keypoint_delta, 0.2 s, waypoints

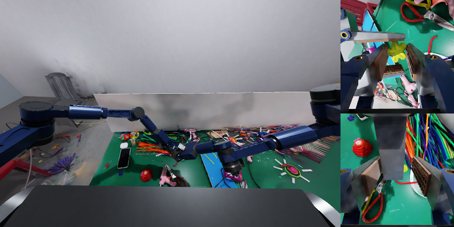R 35 636 330, -54 79 30, 48 0 88, 42. L 27 633 330, 59 74 -32, -65 67 36, 26. Base. Camera 822, 1 67 74, 100 -1 0

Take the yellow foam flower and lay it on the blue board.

R500500499504500509495500493 L500500500503497499497504503 B500500500
